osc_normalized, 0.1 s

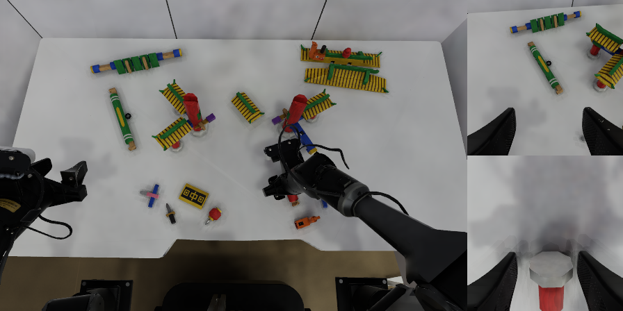R 271 -130 19, 13 6 -99, 35 -94 -1, 52. L 260 305 230, 70 -7 -71, -9 -100 1, 59. Camera 121 4 750, 29 0 -96, 0 -100 0

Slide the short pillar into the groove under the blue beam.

[-0.002, 0.001, 0.003, 0.000, 0.007, -0.002, 0.80, 0.000, 0.000, 0.000, 0.000, 0.000, 0.000, -0.19]
